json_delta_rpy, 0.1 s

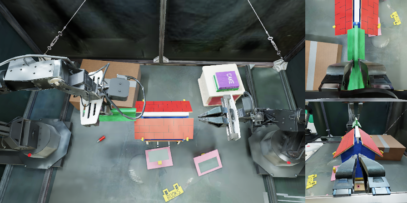R 65 -140 201, -5 100 1, 100 5 0, 0. L 56 157 259, 1 -30 -96, -100 -4 1, 7. Camera -154 8 792, 42 3 -91, 3 -100 -1

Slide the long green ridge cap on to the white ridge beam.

{"right": {"position": {"x": 0.0, "y": 4.6, "z": -0.2}}, "left": {"position": {"x": 0.1, "y": -4.9, "z": -0.9}, "rotation": {"roll": -0.2, "pitch": 0.0, "yaw": 0.0}, "grip": 0.00}}
